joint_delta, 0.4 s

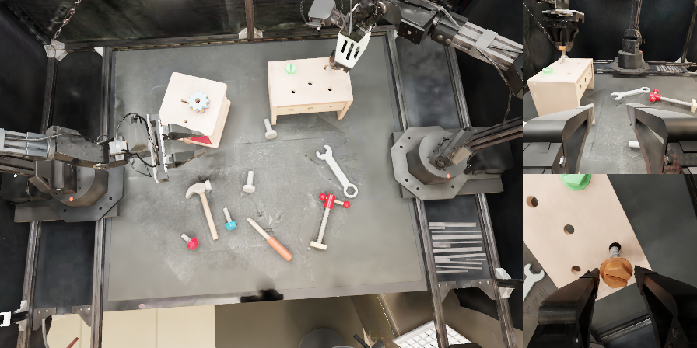R joints -45 -9 21 5 65 -20, 236 -208 177, 9 21 -97, 91 -42 0, 33. L joints 5 -23 75 -1 -45 2, 40 129 185, 11 -99 -12, -99 -11 0, 32. Camera -216 2 931, 23 -1 -97, -6 -100 0

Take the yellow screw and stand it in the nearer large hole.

R502518489500503502484 L500500500500500500501
